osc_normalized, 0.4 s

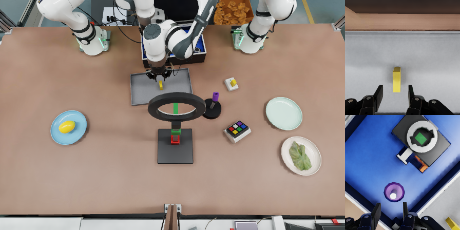R 102 -117 141, -2 -1 -100, 65 76 -2, 40. L 306 -63 89, 0 1 -100, -10 99 1, 45. Camera 820 19 943, -33 -1 -94, 0 100 -1

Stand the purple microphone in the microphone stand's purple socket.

[-0.004, 0.001, -0.006, -0.001, 0.000, 0.002, 0.11, 0.002, 0.001, 0.000, 0.000, 0.000, 0.000, -0.02]
